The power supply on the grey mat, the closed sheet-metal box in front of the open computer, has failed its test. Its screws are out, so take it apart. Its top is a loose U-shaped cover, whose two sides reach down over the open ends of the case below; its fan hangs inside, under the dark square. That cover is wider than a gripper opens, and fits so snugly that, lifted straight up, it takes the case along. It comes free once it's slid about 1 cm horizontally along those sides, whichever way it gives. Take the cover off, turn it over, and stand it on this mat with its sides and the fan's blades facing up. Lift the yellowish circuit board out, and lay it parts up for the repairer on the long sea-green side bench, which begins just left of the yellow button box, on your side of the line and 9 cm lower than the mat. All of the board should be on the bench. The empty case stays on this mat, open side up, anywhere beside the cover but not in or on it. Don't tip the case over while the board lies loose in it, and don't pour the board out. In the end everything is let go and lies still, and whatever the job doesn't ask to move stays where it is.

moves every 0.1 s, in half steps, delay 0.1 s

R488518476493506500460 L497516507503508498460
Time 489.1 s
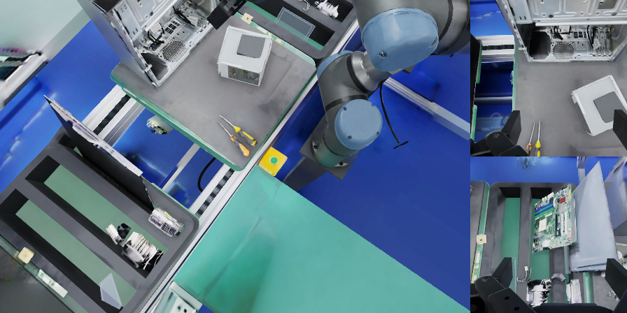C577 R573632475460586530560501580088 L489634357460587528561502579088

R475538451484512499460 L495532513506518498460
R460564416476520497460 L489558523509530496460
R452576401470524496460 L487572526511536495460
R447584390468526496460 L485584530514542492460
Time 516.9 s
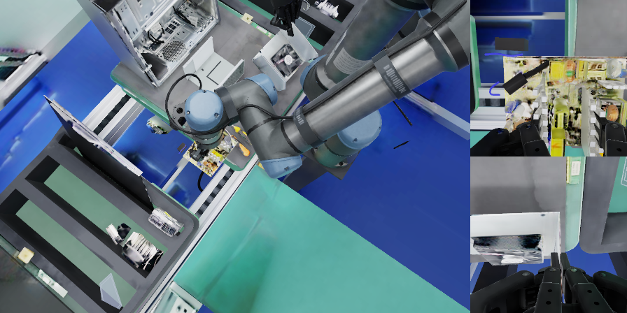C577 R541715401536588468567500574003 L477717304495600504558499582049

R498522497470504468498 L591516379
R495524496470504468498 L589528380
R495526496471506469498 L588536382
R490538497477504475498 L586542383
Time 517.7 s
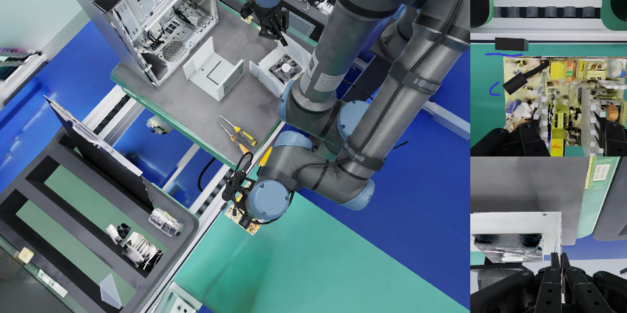C577 R539726400557559443571500571003 L508729261494600504557500582049

R498516501 L535594456
R500510500 L512602486
R500506500 L507600495
R500502500 L501576504
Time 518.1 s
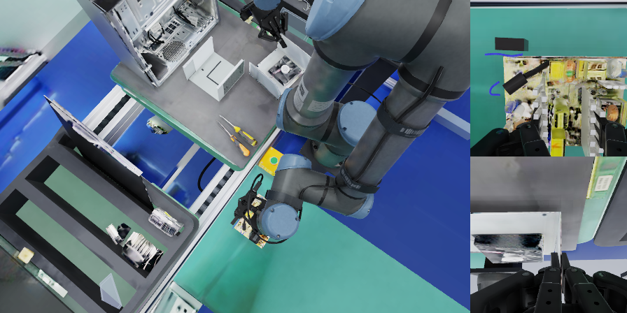C577 R538728400557559443571500571003 L514745253494600504557500582049

L501554504
L501530502
L501526502
L501514502
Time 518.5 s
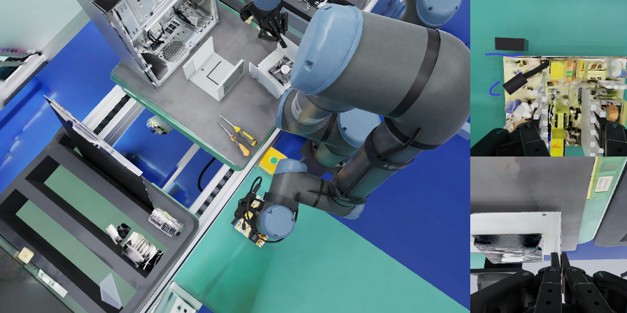C577 R538729400557559443571500571003 L514755253494600504557500582049

L501506502
hold
hold
R501500502500500500530 L500500503500498500525
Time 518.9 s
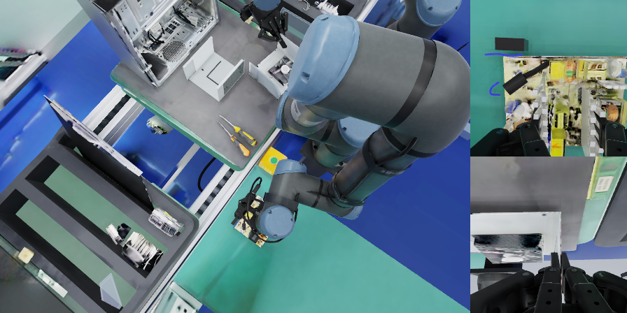C577 R538729400557559443571500571003 L514756253494600505557500582049

R501500502500500500530 L500500503500498500525
R500500500500500500529 L500500500500500500525
R502500499500500500516 L500500500500500500518
L500500500500500500505
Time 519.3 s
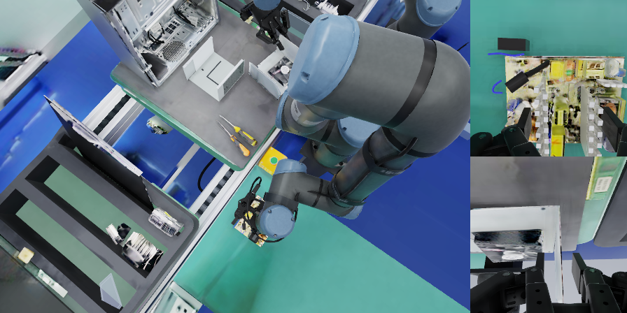C577 R538729400557559443571500571031 L514756254494600505557499582071

hold
hold
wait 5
R495478503 L500476500
R491456509 L500452500
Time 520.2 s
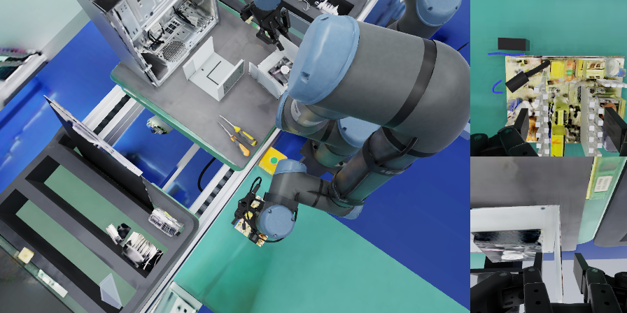C577 R539728400557559443571500571032 L514756254494600505557499582074

R492426513503500505500 L499418498
R499414516507500510500 L499406498
R509406513514500517500 L499396498
R515408511518500522500 L499398498
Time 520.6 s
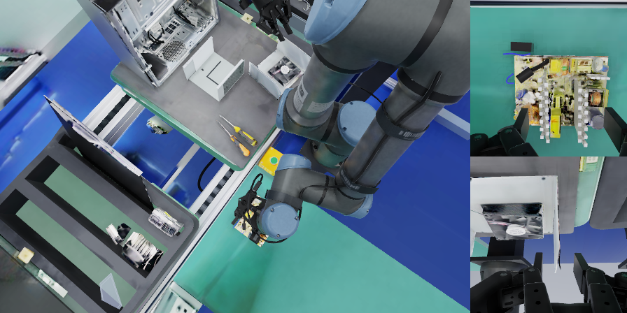C577 R538716402555563445571501571032 L514742254494600505557499582074

R517424507517500520500 L499414498
R513436505513500518500 L499428498
R508468504506500508500 L500462500
R504486502 L502482499
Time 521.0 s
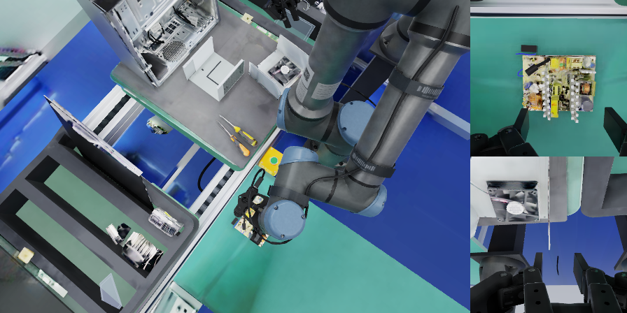C577 R540702403547574451571503571032 L514727254494600505557500582074

hold
hold
hold
hold
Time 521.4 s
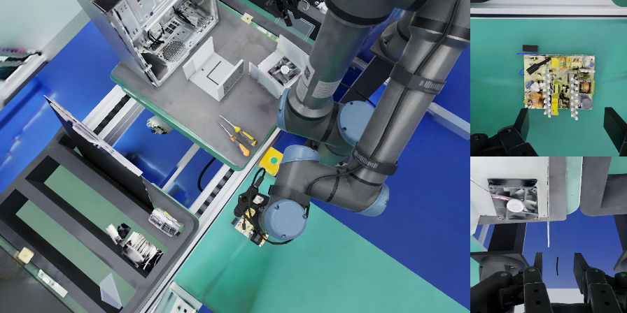C577 R540701403546574451571503571032 L514726254494600504557500582074

hold
hold
hold
hold
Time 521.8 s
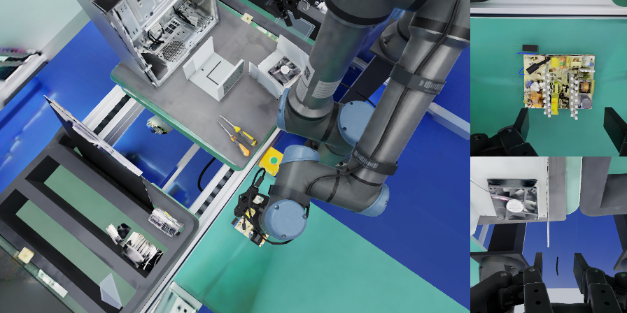C577 R540702403546574451571503571032 L514726254494600504557500582074

hold
hold
hold
hold
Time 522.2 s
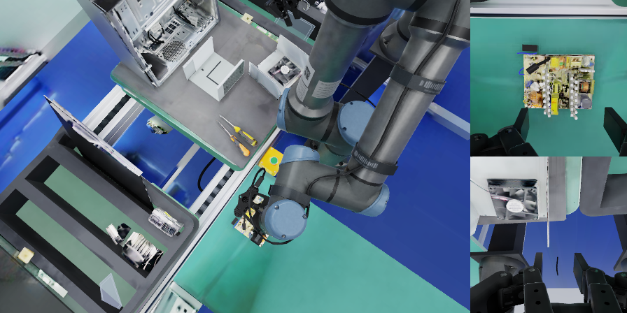C577 R540702403546574451571503571032 L514726254494600504557500582074

done
